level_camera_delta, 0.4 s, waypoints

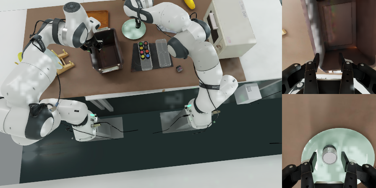R -41 1050 866, 0 100 0, 19 0 -98, 57. L -293 886 536, 0 100 0, 99 0 13, 45. Camera 1086, -1 96 28, 100 1 0

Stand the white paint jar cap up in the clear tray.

R500500498500501500501 L501500500499500500501
